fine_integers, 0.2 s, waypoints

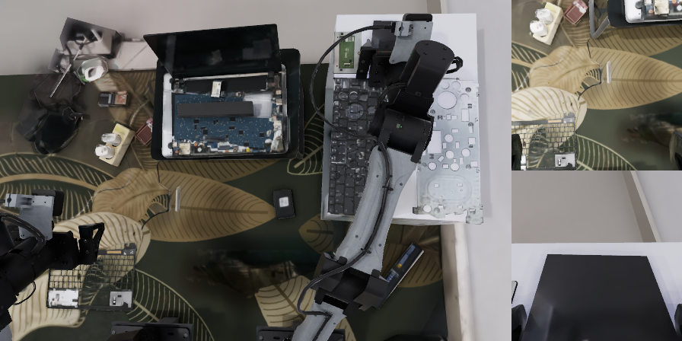R 625 -376 394, 86 -5 -51, -6 -100 0, 97. L 279 225 444, 43 -1 -90, -3 -100 -1, 98. Camera 282 -194 1091, 15 12 -98, 0 -99 -12
62475,-37616,39367,27091,-783,15381,9709,27865,22507,44434,-30633,536,-6880,9820

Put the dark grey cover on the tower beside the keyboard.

62536,-37625,41715,26545,-644,16020,9820,27855,22507,44441,-30635,533,-6881,9820
